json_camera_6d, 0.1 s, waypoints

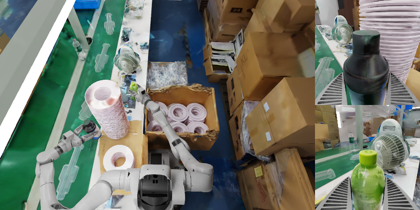R -204 -146 1478, -56 -54 63, 82 -49 31, 77. L -470 164 1250, 54 -45 71, 81 51 -29, 101. Camera 1321, 1 -52 -86
{"right": {"position": [-0.204, -0.146, 1.478], "rotation": [-0.138, -0.688, -0.713, 0.816, -0.487, 0.312], "gripper": 0.077}, "left": {"position": [-0.470, 0.164, 1.250], "rotation": [0.233, -0.730, -0.643, 0.809, 0.513, -0.288], "gripper": 0.101}}

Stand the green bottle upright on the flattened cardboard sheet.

{"right": {"position": [-0.201, -0.147, 1.479], "rotation": [-0.143, -0.686, -0.714, 0.819, -0.487, 0.303], "gripper": 0.059}, "left": {"position": [-0.410, 0.227, 1.216], "rotation": [0.232, -0.718, -0.656, 0.798, 0.527, -0.294], "gripper": 0.092}}
